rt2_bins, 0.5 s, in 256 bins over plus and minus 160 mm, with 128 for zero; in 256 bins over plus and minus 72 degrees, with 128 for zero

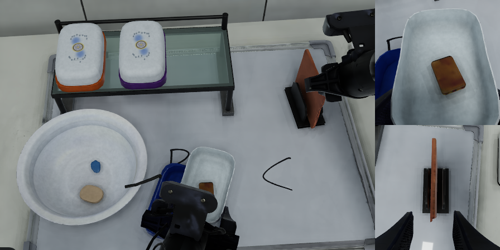R 414 -241 162, 50 7 -86, 12 -99 -1, 35. L 259 -16 52, 73 -24 -63, -32 -95 -1, 77. Camera 2 7 729, 52 -2 -85, -5 -100 -1

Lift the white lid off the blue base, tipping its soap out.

0 128 128 128 128 128 128 163 133 115 131 128 128 128 87
